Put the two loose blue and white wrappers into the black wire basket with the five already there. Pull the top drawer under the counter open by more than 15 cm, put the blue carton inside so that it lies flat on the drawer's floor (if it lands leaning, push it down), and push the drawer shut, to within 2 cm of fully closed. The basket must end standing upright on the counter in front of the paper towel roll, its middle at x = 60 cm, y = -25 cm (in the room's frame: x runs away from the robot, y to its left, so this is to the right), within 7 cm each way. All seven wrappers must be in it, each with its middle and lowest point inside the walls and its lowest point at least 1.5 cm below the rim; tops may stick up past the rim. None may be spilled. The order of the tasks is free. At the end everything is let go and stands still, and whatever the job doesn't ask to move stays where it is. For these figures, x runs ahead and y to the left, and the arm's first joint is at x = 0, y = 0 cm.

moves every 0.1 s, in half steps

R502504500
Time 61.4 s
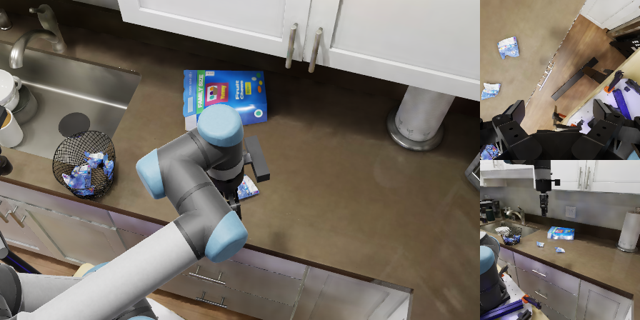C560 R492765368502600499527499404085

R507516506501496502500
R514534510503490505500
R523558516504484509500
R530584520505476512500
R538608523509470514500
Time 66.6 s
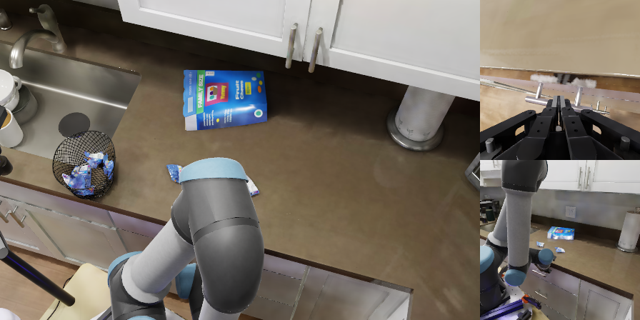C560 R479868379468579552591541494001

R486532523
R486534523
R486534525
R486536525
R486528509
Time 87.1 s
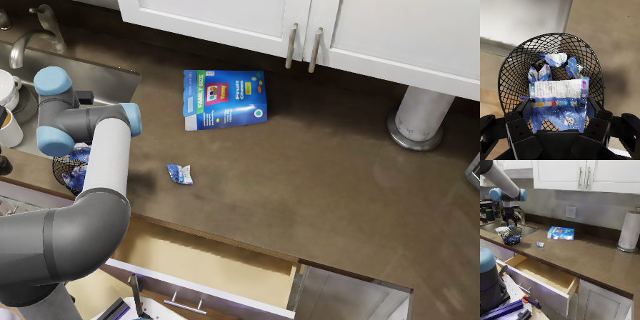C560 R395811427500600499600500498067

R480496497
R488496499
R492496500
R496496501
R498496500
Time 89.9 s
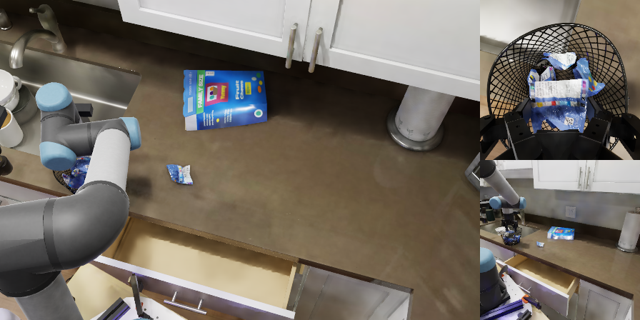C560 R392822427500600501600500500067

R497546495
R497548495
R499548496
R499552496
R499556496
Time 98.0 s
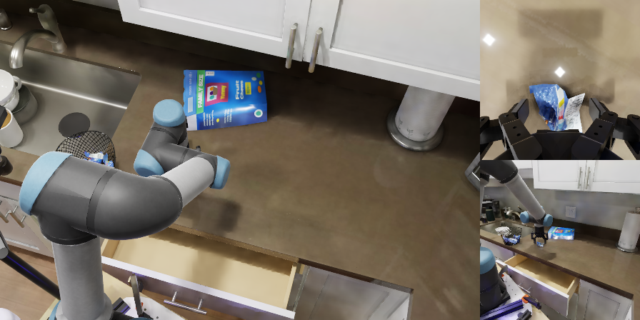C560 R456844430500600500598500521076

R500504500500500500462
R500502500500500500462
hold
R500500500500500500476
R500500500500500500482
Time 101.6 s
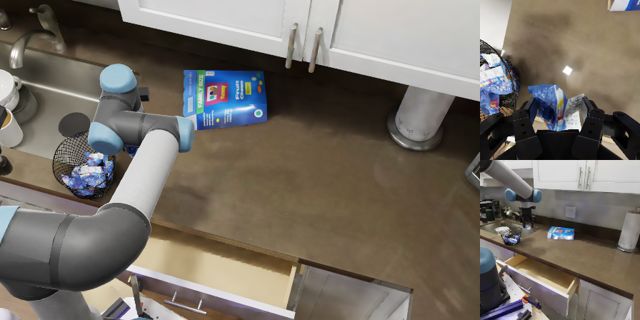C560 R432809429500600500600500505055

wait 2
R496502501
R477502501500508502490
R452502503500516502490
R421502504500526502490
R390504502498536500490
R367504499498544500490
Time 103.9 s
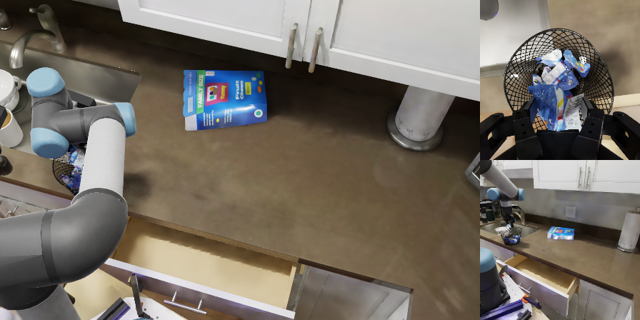C560 R392810426501600500592499461054

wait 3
R502512500
R502524499
R502534499
R502540499
R502544499
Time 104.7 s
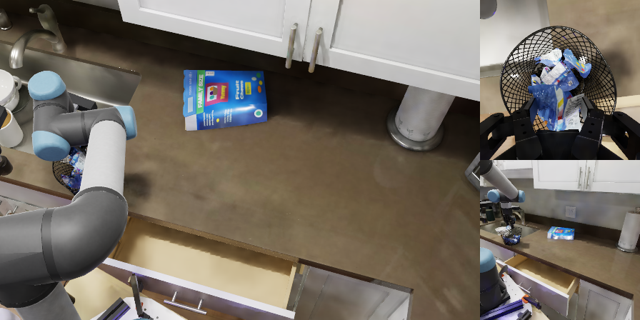C560 R392813426501600500592499461054

R502546500
R502548500
R502546500
R502548500
R502548500
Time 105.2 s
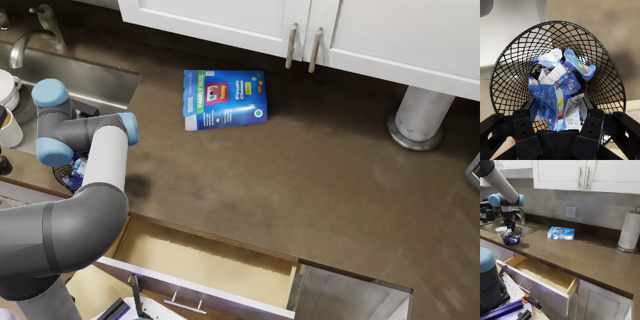C560 R392819426501600500592499461054

R502550500
R502546500
R502548499
R502548499
R502550499
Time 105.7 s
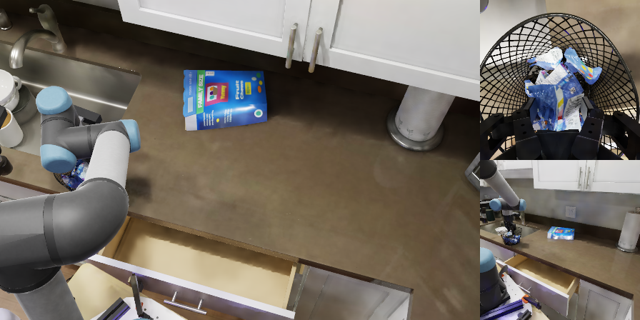C560 R392827426501600500592499461054

R502546500
R502536500500500502519
R502524500500500502519
R502514500500500500519
R502508500500500500519
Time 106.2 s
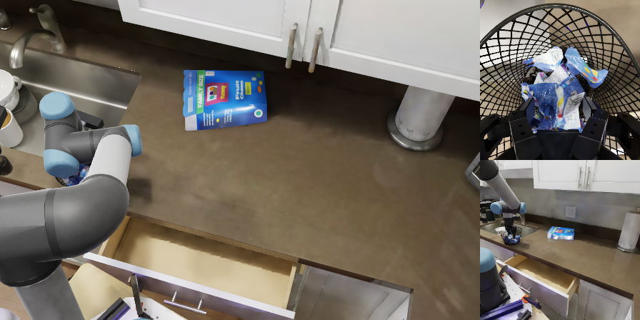C560 R392831426500600500592500461067

R502504500500502500512
hold
hold
hold
hold
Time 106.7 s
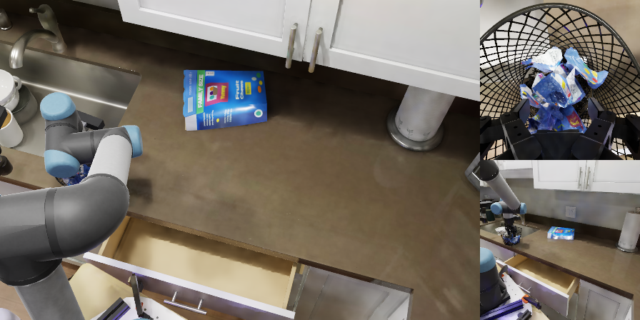C560 R392832426500600500592499460073

hold
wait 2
R503460497502498500478
R507422496501498502478
R534400479504498509476
R559388467508498518490
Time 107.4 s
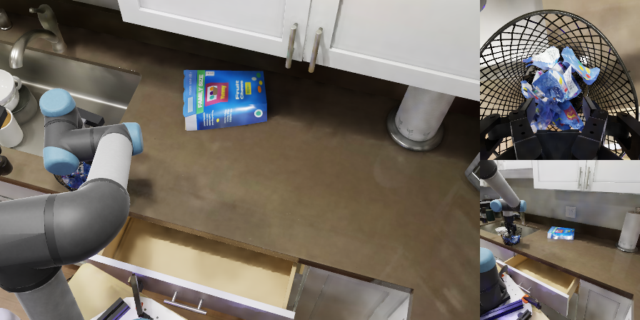C560 R393827425500600500592500460060

R582388452511498523488
R599394442514498528500
R606398435515498530500
R609400432515498532500
R583424446512500526500
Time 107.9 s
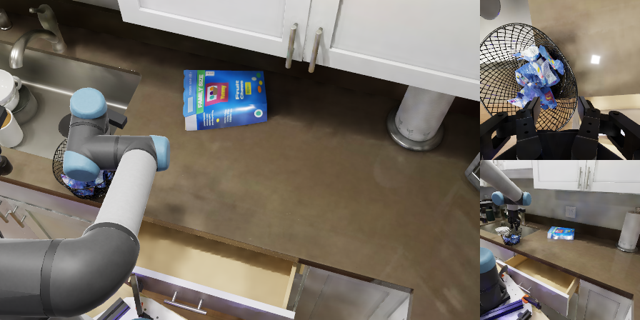C560 R408810417485599506591516462048

R556448462508500516500
R532470479506500510500
R515484489
R508492494
R503494497
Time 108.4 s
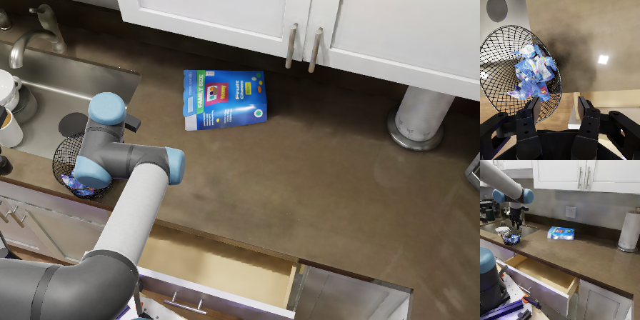C560 R414805414479597509590523462048

R500496498
hold
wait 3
R498514501
R495524503
R495536505
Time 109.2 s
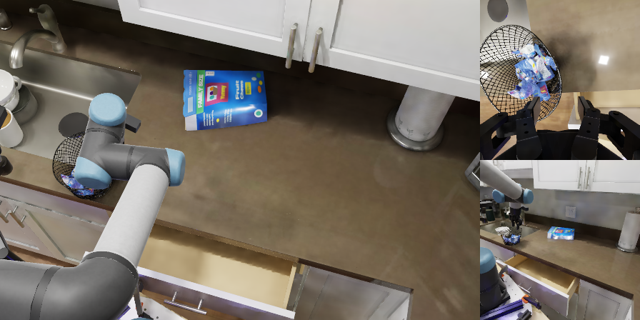C560 R413806413479597509590523462048

R492542506
R492548506
R492550506498502500500
R492552506
R492548506
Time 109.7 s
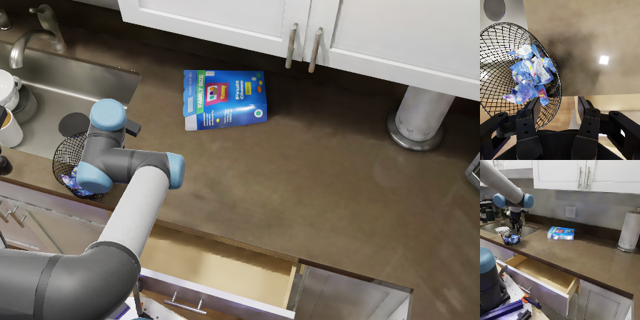C560 R412812414479597509590523462048

R492550506
R490550506
R490550506
R491544504
R491544504
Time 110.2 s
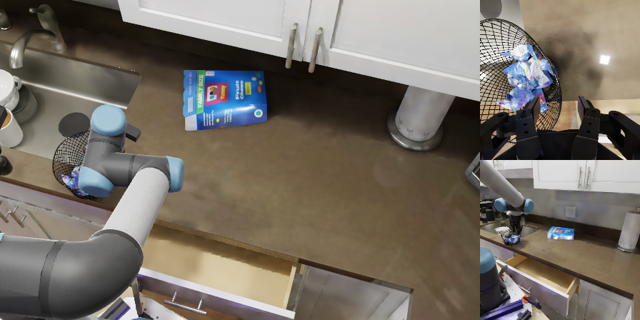C560 R411819415479597509589523461048

R491546504
R491548504
R491544504
R493532502500500500460
R496522501500500500460
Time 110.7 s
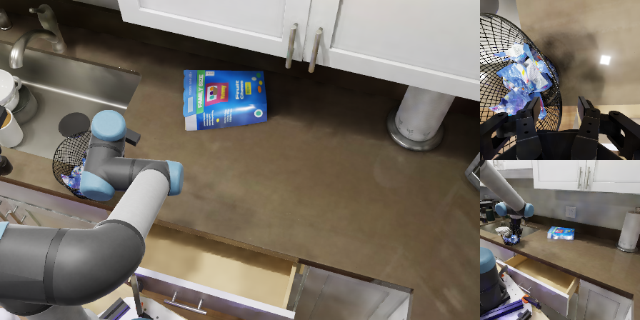C560 R410825416479597509589523461048

R498514500500500500460
R498508500
R498506500500500500466
R498504500500500500479
R500504500500500500492
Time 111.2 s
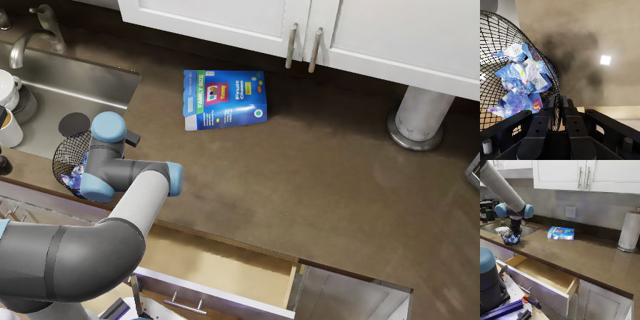C560 R410826416479597509589523461007

R500502500500500500492
R500502498500500500495
R500502498498500500495
R500502498498500500495
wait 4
R503482497
R503464497
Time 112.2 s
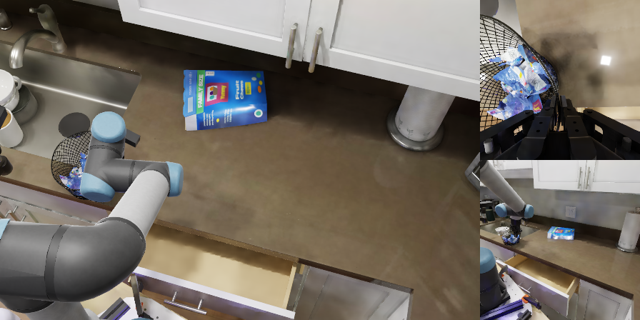C560 R409826416479597509589523461005

R516444494
R531426493
R549416491
R564410489
R554428490
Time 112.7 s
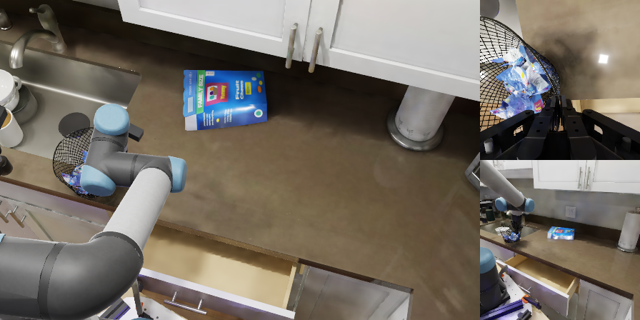C560 R414817414479597508589522461004

R541446493
R525464498
R514478501
R508484502
R505488503
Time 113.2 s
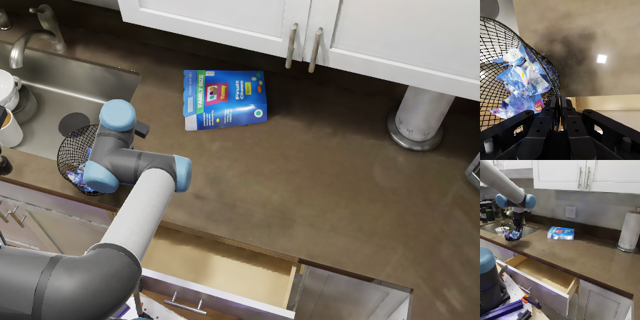C560 R418812413479597508589522461004

R503490503
R501492502
R500496502
hold
hold
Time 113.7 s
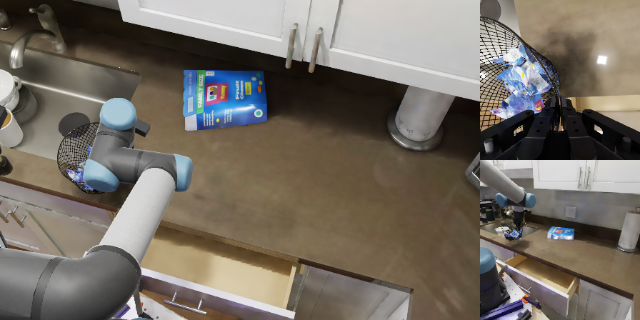C560 R418811414479597509589523461004

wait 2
R511504505500506500496
R547504520500520500496
R604508539500540498496
R676512557499566498496
R753516567499592498496
R719514555499578498496
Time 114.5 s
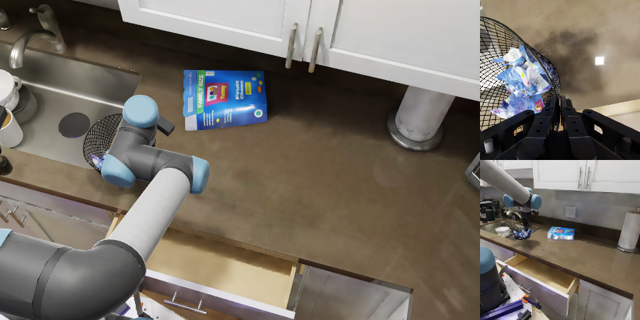C560 R436812420482598513578522441004

R773516544499596498496
R708512526498572500496
R769516512498592500496
R709512503498572500496
R779518479498594500496
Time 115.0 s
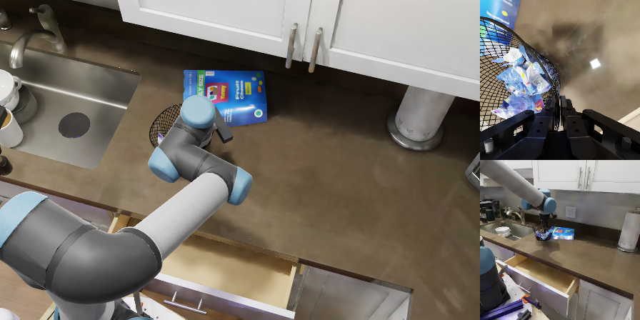C560 R472813425490598519546521414004

R718514477498574500496
R785518445498596500496
R720516450500576500496
R778520415500596500496
R713516428500574500496
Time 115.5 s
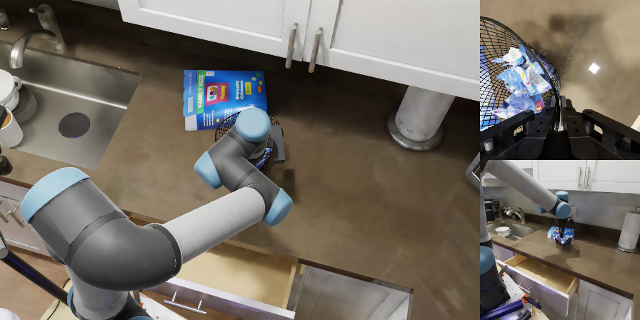C560 R509815418499598521504521402004

R760520388500592500496
R697516408500570500496
R731518369500586498496
R674516394500564498496
R696518362500576498496
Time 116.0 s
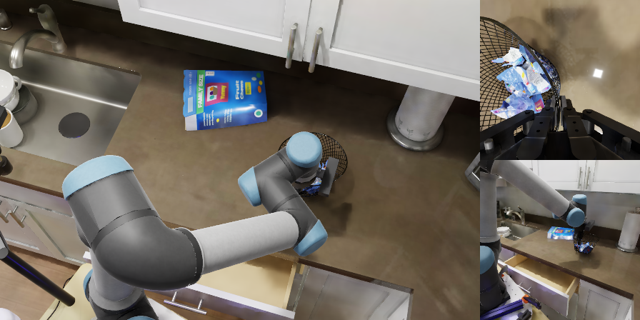C560 R539817405507598520468522408004

R696518346502578499496
R656516373502562500496
R642516374502560500496
R606512400500546500496
R573510427500532500496
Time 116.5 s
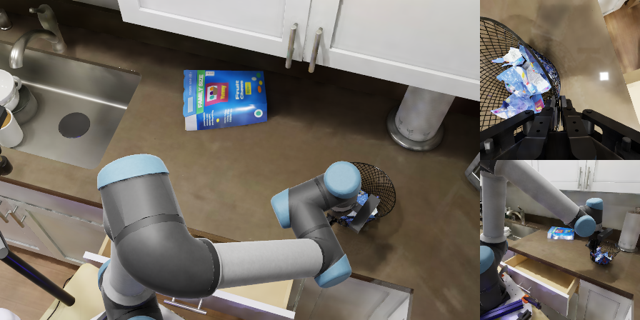C560 R564819385514597518438523425004

R546508454500520500496
R525506473500510500496
R512506486
R506504491
R503504495
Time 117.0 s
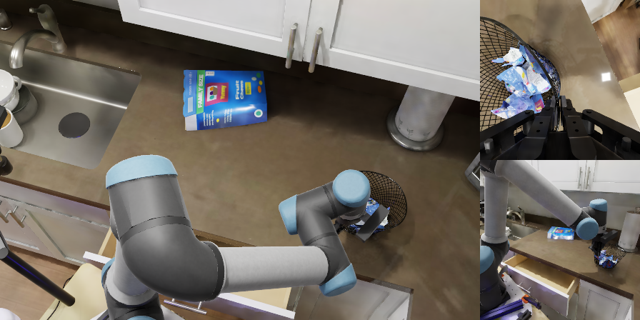C560 R568820380516597517433523429004

R503504497
hold
hold
hold
hold
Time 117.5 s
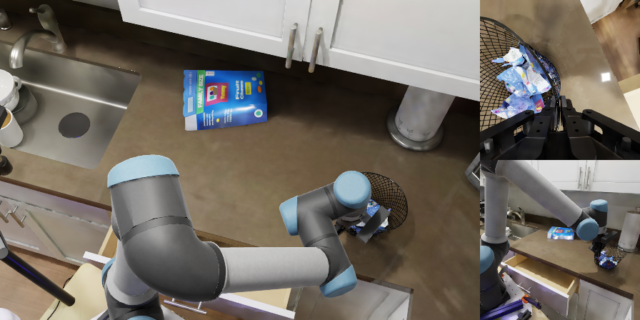C560 R569820380515597517433523429004

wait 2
R500510502
R500522502
R498530501
R498536501
R496536501
R496528501
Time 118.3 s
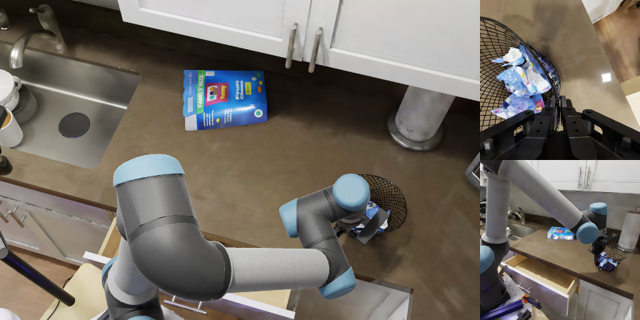C560 R569824380516597517433523429004

R496520501
R496512501500500500540
R494510501500500502540
R494508501500500502540
R494506499500500502540
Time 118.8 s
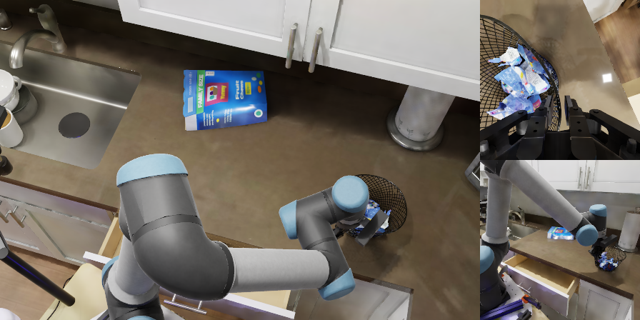C560 R569825380516597517433523429016

R494504499500500502531
R494502499500500502516
R496502499
hold
hold
